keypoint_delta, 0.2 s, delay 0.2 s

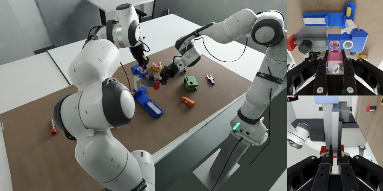R 82 646 760, -63 -2 -77, -1 100 -1, 10. L -4 574 820, 22 96 18, -60 -1 80, 30. Camera 868, 0 70 71, 100 0 0

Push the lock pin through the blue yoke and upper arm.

R500500500500509500500490500 L496507501518499476483499523
